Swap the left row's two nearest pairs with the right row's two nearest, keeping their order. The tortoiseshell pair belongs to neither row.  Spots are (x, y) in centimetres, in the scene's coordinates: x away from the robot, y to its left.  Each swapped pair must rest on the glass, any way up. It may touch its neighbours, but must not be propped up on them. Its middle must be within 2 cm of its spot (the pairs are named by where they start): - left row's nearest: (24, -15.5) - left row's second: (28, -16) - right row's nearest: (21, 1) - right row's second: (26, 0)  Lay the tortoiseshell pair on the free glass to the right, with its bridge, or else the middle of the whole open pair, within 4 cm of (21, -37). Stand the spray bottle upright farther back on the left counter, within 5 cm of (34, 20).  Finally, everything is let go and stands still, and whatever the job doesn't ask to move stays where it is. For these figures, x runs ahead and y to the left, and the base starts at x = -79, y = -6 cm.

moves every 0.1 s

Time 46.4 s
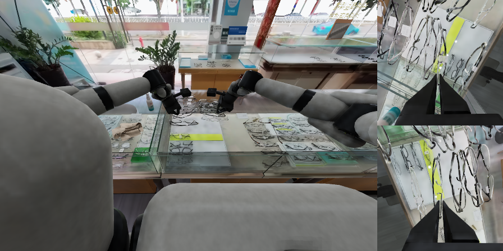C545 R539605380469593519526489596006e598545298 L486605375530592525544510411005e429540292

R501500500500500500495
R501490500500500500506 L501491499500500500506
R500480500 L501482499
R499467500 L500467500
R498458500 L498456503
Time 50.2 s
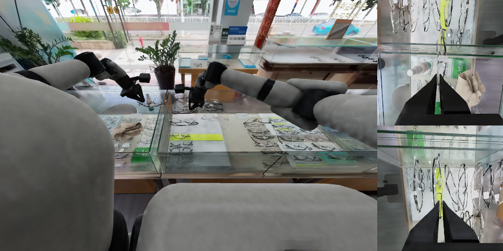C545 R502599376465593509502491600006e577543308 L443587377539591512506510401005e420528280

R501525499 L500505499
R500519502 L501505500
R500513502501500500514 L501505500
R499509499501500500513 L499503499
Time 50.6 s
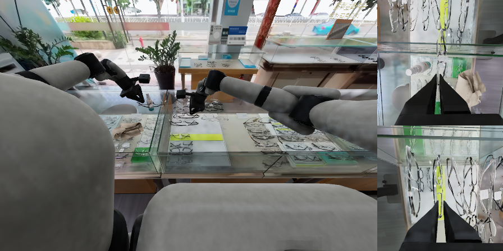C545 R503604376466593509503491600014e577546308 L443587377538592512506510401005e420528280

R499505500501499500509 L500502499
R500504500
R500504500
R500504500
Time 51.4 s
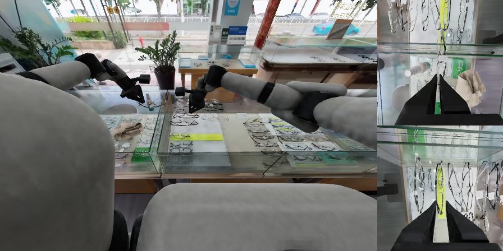C545 R503598375465593509501490600021e579543308 L444588377538592511506510401005e420528281

R515469500 L518500500
R524482500501501500518 L527501501
R532492499500501500518 L533497504
R539496500499501500510 L540496504
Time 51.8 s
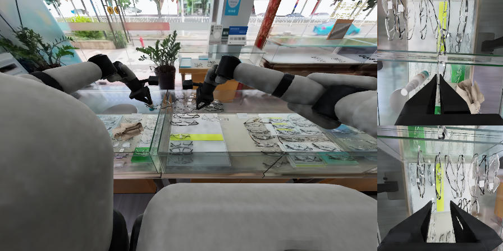C545 R513591375466593511502489599040e586538305 L454589377538592511506509401005e421529282

R538496500499501500518 L541497503
R534495499500500500517 L540498502e507507510
R533495499500499501510 L539497503e508508511
R523497499 L527496504
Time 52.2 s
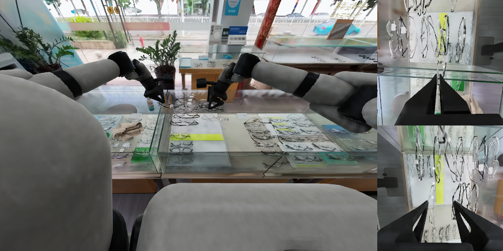C545 R527590376466594511502489599056e595536300 L470588378539592511505510401005e424530286

R525498499499501500517 L526500502
R527497497499500501517 L531500502
R530493498500499501510 L540501501
R525496500 L531496501
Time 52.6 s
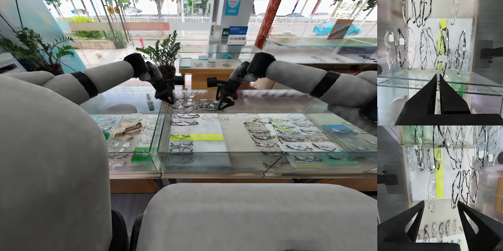C545 R536589375466593511502489599072e600534295 L479590378539592510506508401005e427532290

R524497499499500500517 L528495502
R526496498499499501517 L531498503
R533496499500500501510 L538499502
R526497500 L530498501
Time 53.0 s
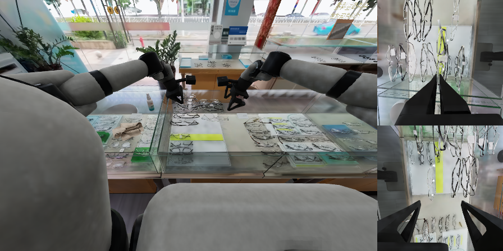C545 R547588376466593511501489599089e605532291 L492589378539592510506508401005e432534294

R524498499 L527497502
R527496499 L531498503
R534496499 L539499502
R529498501 L529498501
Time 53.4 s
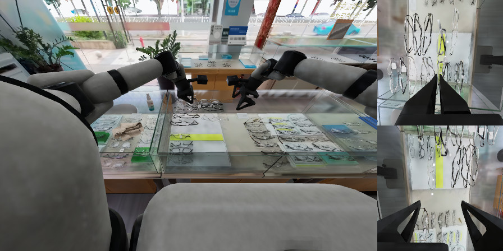C545 R559587375466594511501489599089e609530286 L506589379539591510504509400005e439535300

R524499500 L527497502
R524497499 L530498503
R528496499 L536500502
R524497500e506502494 L529499500
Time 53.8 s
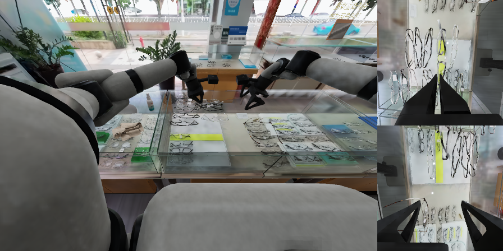C545 R568586375466593511501489599089e611529283 L518589379539591510505509400005e446537304

R516498500e504504496 L525506501
R513500499 L523515503
R510500499 L519517501
R508498501 L515519497
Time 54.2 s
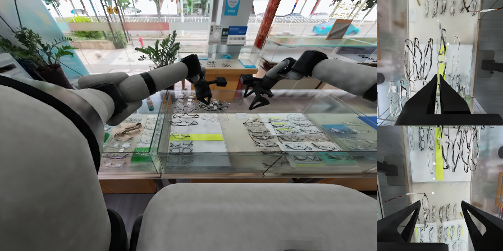C545 R572585375465593510501489599089e612530282 L526593380539591511504510401005e452539307

R505498501 L504520499
R503499500 L498522500
R502499500 L498518500
R502499500 L501513500
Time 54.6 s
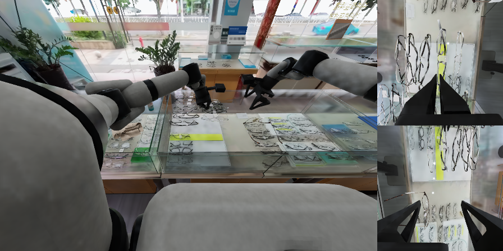C545 R572585375465593510502490599089e613530282 L525600381538592511506509401005e453543307

R502499501 L503507500
L502507499
L502508499
L501510499
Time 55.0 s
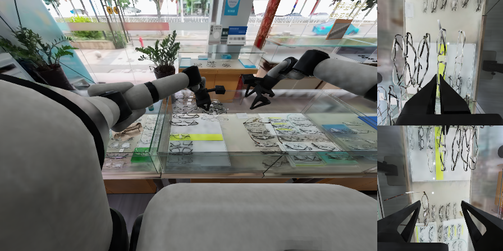C545 R573585375465593511502489599089e613530282 L525602381538592511506509401005e453544307

L501510499
L501509500
L502506500500500500514
L502503499500500500514
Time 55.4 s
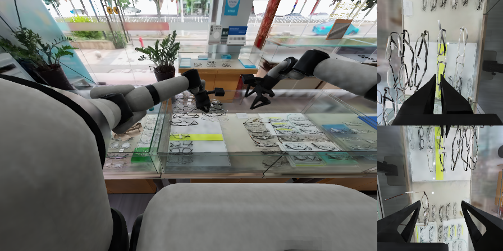C545 R573585375465593510502489599089e613530282 L525605381538592511506509401013e453546307

L502501499501501500510
hold
hold
L500502499
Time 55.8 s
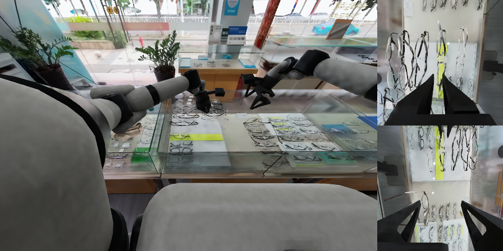C545 R573585375465593510502489599089e613530282 L526605381539592511506510401018e453546307

hold
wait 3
L500491499
L500482499
L498467497
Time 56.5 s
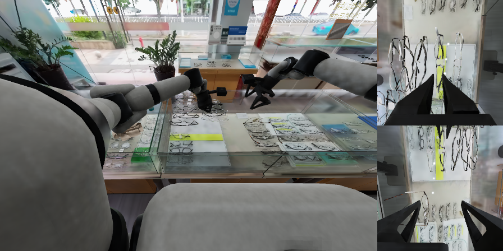C545 R573585375465593510502489599089e613530282 L528603380539591511504511401018e453545307

L492456496499499501500
L477455494497500502540
L466461490495501503540
L459469489494500503540
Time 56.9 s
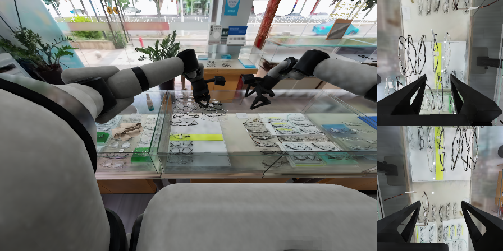C545 R573585375465593510502489599089e613530282 L519588375536593505502504400058e447534304

L461472489495500503538
L472478492497500502527
L481482495498501501511
L491489497
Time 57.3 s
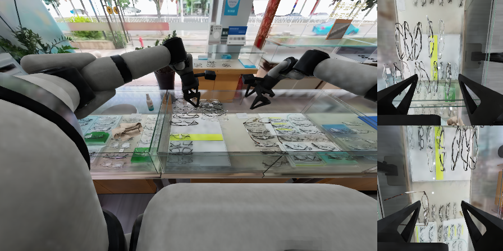C545 R573585375465593510502489599089e613530282 L509582371533594500501499400089e441528301

L496492500
L500494500
L500495500
L500495500
L500495501
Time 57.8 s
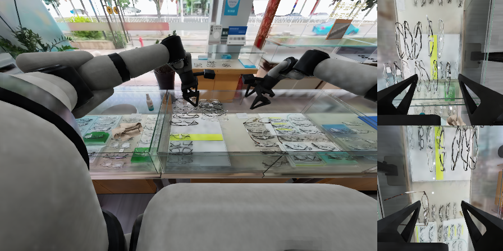C545 R573585375465593510502489599089e613530282 L508580371534594500501499400089e441528300

L500497500
hold
hold
hold
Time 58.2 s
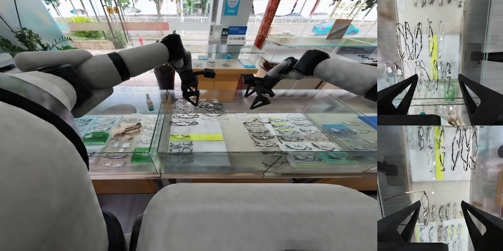C545 R573585375465593510502489599089e613530282 L508580371534594500501499400089e441527300

hold
hold
hold
hold
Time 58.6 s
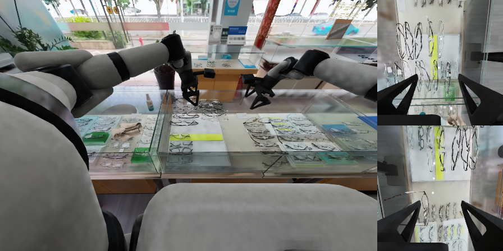C545 R573585375465593510502489599089e613530282 L508580371534594500501499400089e441527300

hold
hold
hold
hold
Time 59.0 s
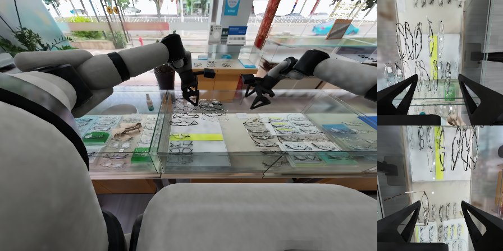C545 R573585375465593510502489599089e613530282 L508580371534594500501499400089e441527300

hold
hold
hold
hold
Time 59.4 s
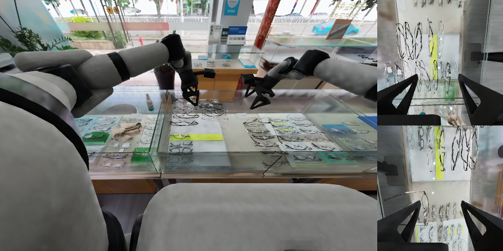C545 R573585375465593510502489599089e613530282 L508580371534594500501499400089e441527300

done
